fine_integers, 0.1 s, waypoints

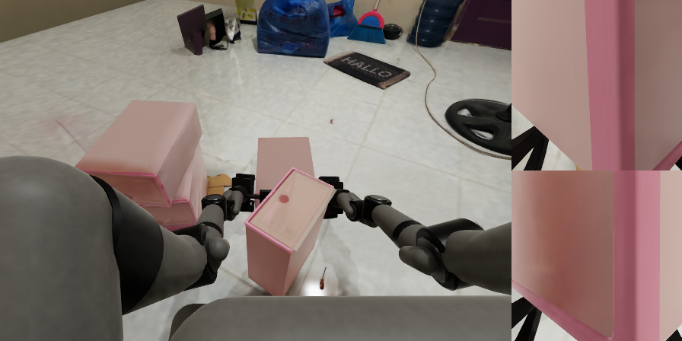R 609 -151 64, 62 38 -69, 74 -1 67, 89. L 630 78 73, 69 -38 -61, -65 3 -76, 77. Base. Camera 65 60 757, 69 0 -72, 0 -100 -1
60926,-15079,6376,17554,20309,11052,8925,62962,7763,7329,-16069,19904,-11580,7681,0,0,0

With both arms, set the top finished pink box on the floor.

61300,-12555,7196,17335,20495,11624,8962,62051,4743,6903,-15875,20371,-11940,7651,0,0,1
